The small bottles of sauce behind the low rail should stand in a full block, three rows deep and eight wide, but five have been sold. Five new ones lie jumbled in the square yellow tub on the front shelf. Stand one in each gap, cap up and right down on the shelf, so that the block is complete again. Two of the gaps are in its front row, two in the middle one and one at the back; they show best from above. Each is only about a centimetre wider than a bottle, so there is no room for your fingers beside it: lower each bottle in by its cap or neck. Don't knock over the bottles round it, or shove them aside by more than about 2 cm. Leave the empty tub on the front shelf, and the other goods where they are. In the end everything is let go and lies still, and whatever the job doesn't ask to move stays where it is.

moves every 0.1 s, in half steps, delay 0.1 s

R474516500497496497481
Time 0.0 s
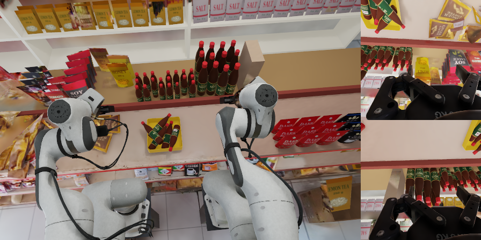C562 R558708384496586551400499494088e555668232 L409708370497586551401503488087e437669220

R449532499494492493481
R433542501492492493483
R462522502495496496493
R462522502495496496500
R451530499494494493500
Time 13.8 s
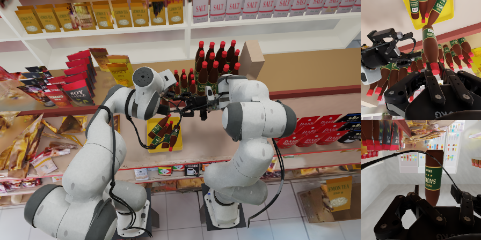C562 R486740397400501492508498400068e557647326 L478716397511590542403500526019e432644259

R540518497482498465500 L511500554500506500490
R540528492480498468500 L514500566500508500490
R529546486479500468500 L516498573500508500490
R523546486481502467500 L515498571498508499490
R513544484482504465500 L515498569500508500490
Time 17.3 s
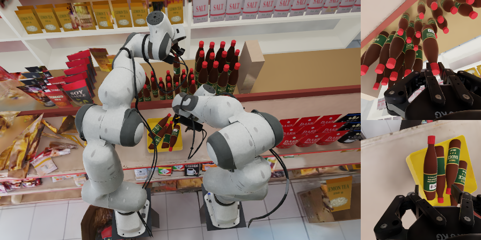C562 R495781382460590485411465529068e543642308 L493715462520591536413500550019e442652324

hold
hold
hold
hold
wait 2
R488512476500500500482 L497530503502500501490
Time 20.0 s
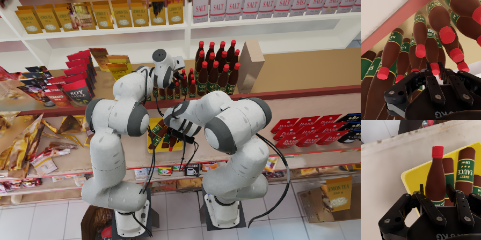C562 R486798373460590484411466529050e542646323 L492764463520591537413499550019e444661336

L501514503
L499510502
L499504502
hold
hold
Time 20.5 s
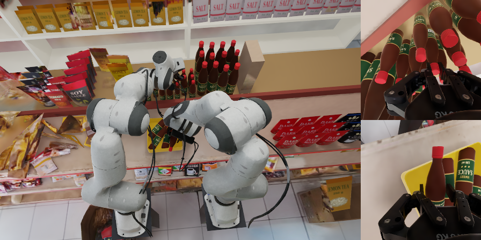C562 R486798373460590485411466529050e542646323 L492766463520591537413499550019e445662337

hold
L499506502
L499510502
L499514502
L500500500
L500500500
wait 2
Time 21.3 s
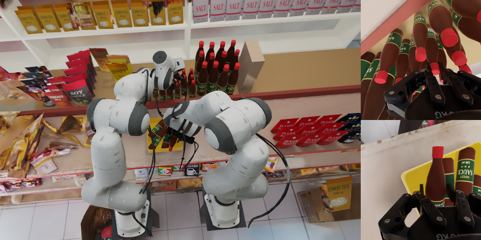C562 R486798373460590485411466529050e542646323 L492766463520590538413498550019e445662337

hold
R500500500500500500460 L500500500500500500526
R500500500500500500460 L500500500500500500526
R500500500500500500460 L500500500500500500526
R500500500500500500460 L500500500500500500517
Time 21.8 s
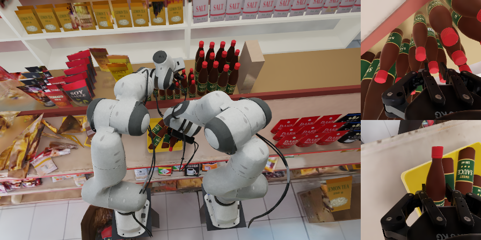C562 R486798373460590485411465529041e542646322 L492766463520590538413498550033e445662337

R498470499500500500460 L500488500500500500508
R497440501500500500460 L500474500
R497432501 L499472497
R500420500 L497456490
R499408502 L497438486
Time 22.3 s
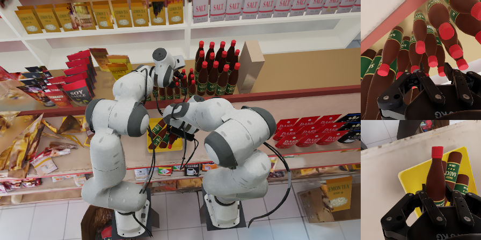C562 R485787373460590485411465529041e541642310 L492760463520590538413498550045e444660334

R498408506494512510490 L491428464500494500500
R497436503485522520490 L488438445498492499500
R500466506483526526490 L487452436500492500500
R498460514484526524490 L488450439501492498500
R490450513484524524490 L487448436500492500500
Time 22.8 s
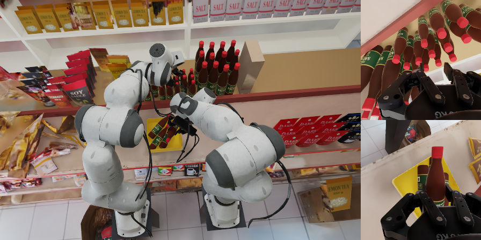C562 R484770374446582485422457546041e541641295 L490744453518590539411498545045e442650321

R490450513481522525490 L485448436498492499500
R493454519479522524490 L486448438498492499500
R494454521478522523490 L485448440500494500500
R492458520478520521490 L489452442500494500500
R492462520480518522490 L490454444500492500500
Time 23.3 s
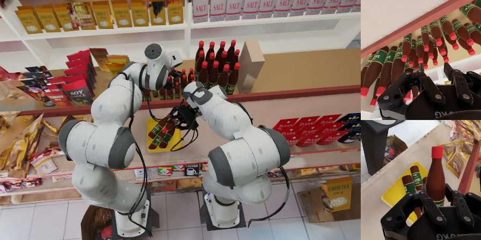C562 R482758378426566485444454569041e544640295 L486730437516590540408499538045e439643303

R494474515485512516490 L492470462
R493474517485510516490 L492470462500496500500
R492466520480514518490 L492464456498494499500
R494472519485510516490 L493466458
R497474518485510516490 L494464457500496500500
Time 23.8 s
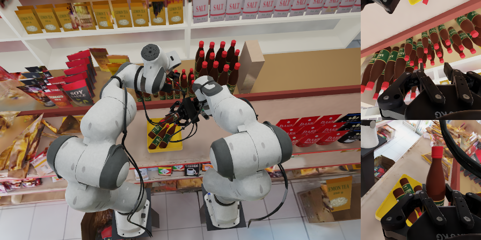C562 R480751382415551486462458582041e545640300 L484719426514590541406499533045e437640289

R490468520479512520490 L493468458501494498500
R494472519482508517490 L494468461
R498476521483508515490 L492464456498496499500
R491468522478510517490 L492464456498494499500
R494470519482508517490 L494468461
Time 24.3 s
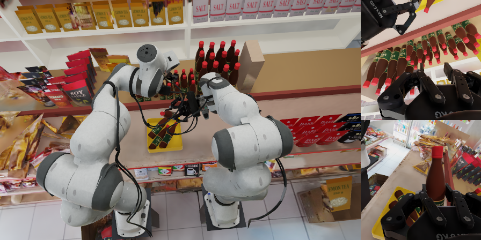C562 R478744386407536487475468592041e547641306 L481710416512590541404500529045e434640277

R495474522482506519490 L492476451500496500500
R492468525474508522490 L489486446
R492462531473508524490 L488500433
R494466530476506523490 L487514430
R494474519482504517490 L493524454
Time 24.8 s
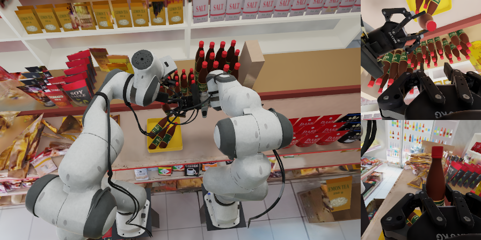C562 R476736392402516489487485598041e550643314 L478705402511591541403500526045e431643263

R496480516480504518490 L496516466
R496478516474504522490 L496514468
R500486511482502517490 L497510475
R503496508496500505490 L501514496
R502494501 L506522511
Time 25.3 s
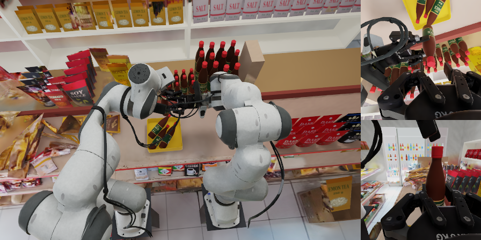C562 R475733396400499492492500600041e552645321 L477709393511590541403500526045e429645254

R500494500 L506528513
L505518509
L505512504
L504514506
L503516508
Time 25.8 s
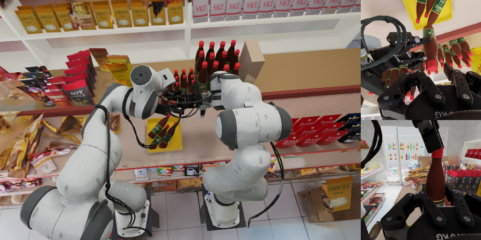C562 R475732396400500491491500600041e552644321 L477714395511591541404500526045e430644257

L503516508
L502510505
L501506503
hold
hold
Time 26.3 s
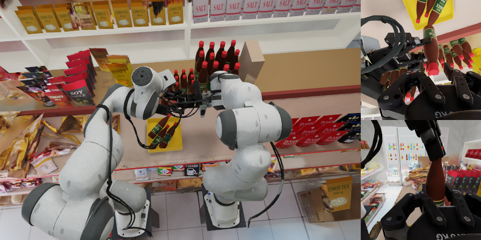C562 R475732396400500491491500600041e552645321 L478716396511591541404500526045e430644258

hold
L502502501501498503460
L502504501500498504460
L502502501499500504460
L499500502500500500468
L499498502500500500478
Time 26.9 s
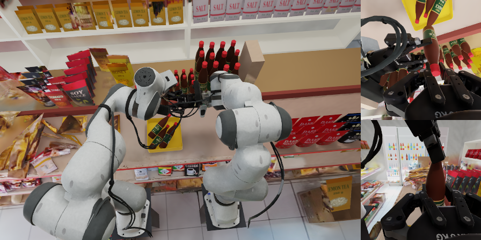C562 R475732396400500491491500600041e552645321 L478717396509591541403498526021e431644258

L499498502500500500480
L498498499500500500481
L498498499500500500481
R501502498500500500527 L497498501
R501502498500500500527 L497500501
R507502499500500500527
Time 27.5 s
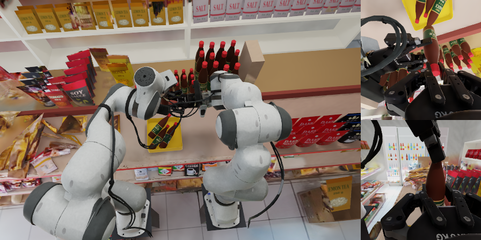C562 R475732396400500491491500600044e552645321 L478717397510591541403499526020e431644258

R513502501500500500521
R539500505500500500511
R562500508
R558500506
R540506503510500487500 L490498520500502500490
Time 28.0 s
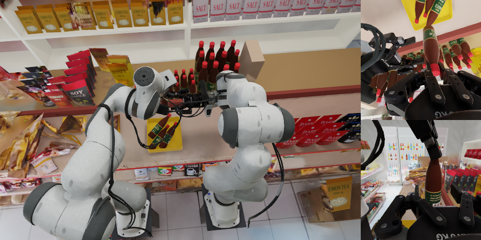C562 R484732397400499492492500600068e554644320 L478717397510591541403499526020e431643259

R528514500519502473500 L479498541500504500490
R522514498518502471500 L466498562500508500490
R513520490515502478500 L465500566500508500490
R505530493514500482500 L466496564501508498490
R503518497509500489500 L479496541
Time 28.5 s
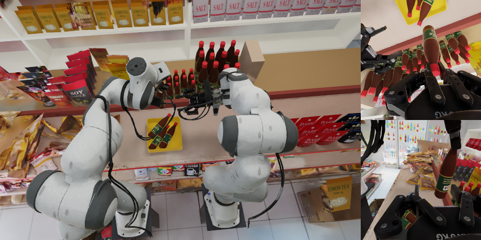C562 R491736396402520494491487599068e552642312 L471716409511591541405498530020e431641268

R500514496508500486500 L481498542499506497490
R494524493511500483500 L476498549500508500490
R490528492515500480500 L464498567499508497490
R493516495510500487500 L478500545
R495516496508500486500 L482496540501506498490
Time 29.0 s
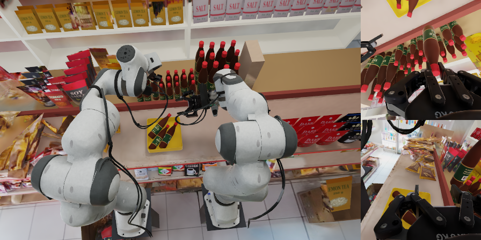C562 R490741395406533496488479597068e550641307 L463716422514591540406499535020e432640280

R493522495511498483500 L477494547500508500490
R489526491515498478500 L462498567498508499490
R491514494510500487500 L479502547
R493514495508500486500 L482496540501504498490
R493520497511498483500 L475494546501506498490
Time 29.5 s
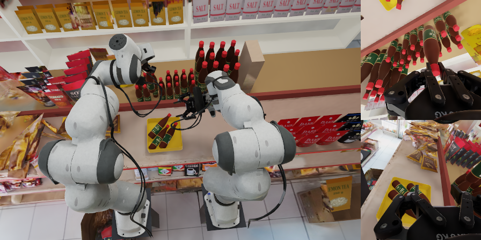C562 R489746393411546498483472594068e547640301 L457715434516591539408499540020e433640292

R486526492513496477500 L460498566501508498490
R490514494508498486500 L479502547498506499490
R493514495507500488500 L484496541499506497490
R493520497511498483500 L474494548501508498490
R484524491513496477500 L460498568501508498490
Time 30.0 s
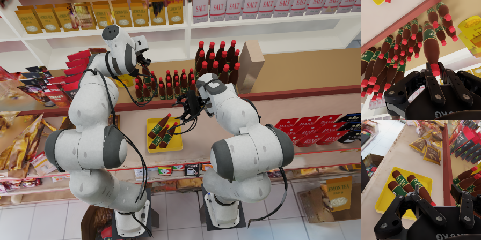C562 R487751392419559500476466591068e545640297 L450714446519590539411499545020e433642302

R487512495508498486500 L477504547
R491518494509496482500 L488496536498506499490
R488530493515492474500 L479492537500506500490
R475536488516490466500 L481498531
R475532488516492466500 L495504513
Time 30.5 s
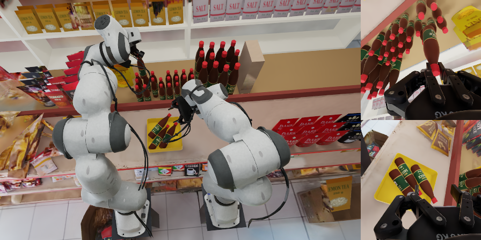C562 R483758390433574503463462585068e543640293 L443714458520590538413499549020e434646313

R483532493513490467500 L508500497
R480534490513490467500 L501496498
R477534493513490467500
R477532493513488467500
R477532493510488465500
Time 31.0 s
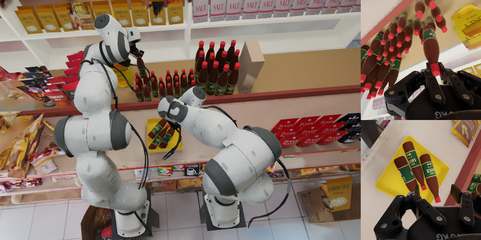C562 R477766386457590508443466574068e539641293 L443714458521590537413499550020e434646314

R478530495510488465500
R475530497509488467500
R480528496508488469500
R487516501506494481500
R488512502504496484500
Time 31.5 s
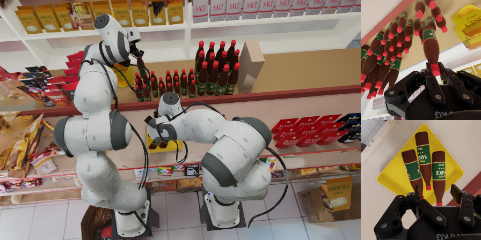C562 R472774384484598512426480564068e537642301 L443714458521590537413500550020e434646314

R488512497502492484500
R484514496502494484500
R487510501503496488500
R491506501501496492500
R488506497502494486500
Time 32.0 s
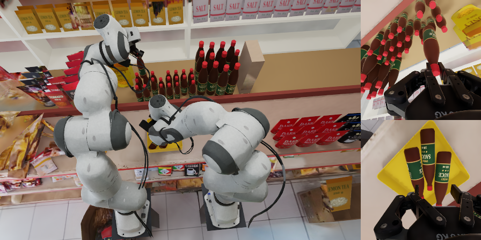C562 R470778383497599513420489560068e538643309 L443714458521590538413500550020e434646314

R489506500502492479500
R486508498503492477500
R490504503502496490500
R495500502
hold
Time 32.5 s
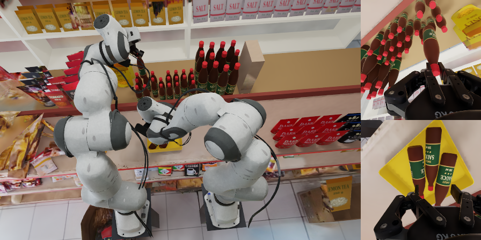C562 R469779383510599514416500555068e539645318 L443714458521590538413500550019e434646314

hold
R496498500
R496498500
hold
hold
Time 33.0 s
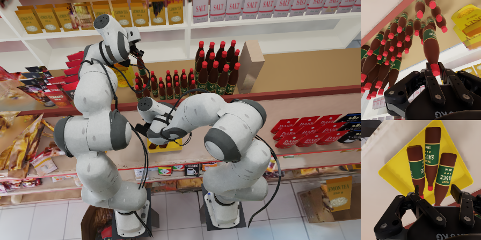C562 R468779383509599515416500555068e539645319 L443714458521590538413500550019e434646314

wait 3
R494502510496504494487 L501530498
R487502521493508486487 L501560496
R482504527492510484489 L503572499
R484506528493510486500 L503566503
R486504524493510484500 L503564503
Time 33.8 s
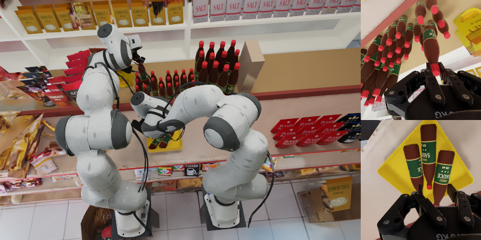C562 R466780386518598509420509559055e538649329 L443725458521590537413500550019e434647316

R483502526493510484500 L501568503
R481504531492510484500 L502570505
R485506531492512484500 L500568504
R490502520496508490500e480530533 L501540503e506508513
R494500509e492510510 L503510503e507502505
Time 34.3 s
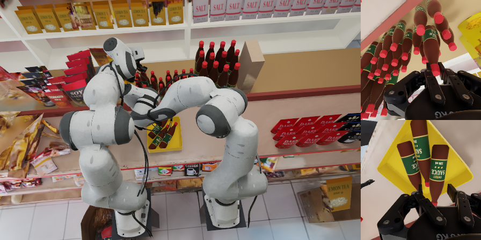C562 R462781393532595499429525566055e533658342 L442744458521590537413499549019e435649320

Re501496496 L504492501e510498497
Re501498498 Le510500497
Re501500503 Le511500500
Re502500501 Le510502502
Re502500501 Le511502500
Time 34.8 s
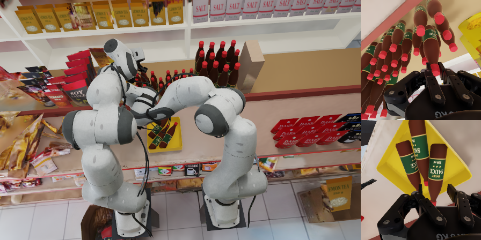C562 R462781393532595500429524566055e533659343 L443743458521590538413499550019e437649321

Re502500501 Le511500500
hold
hold
hold
hold
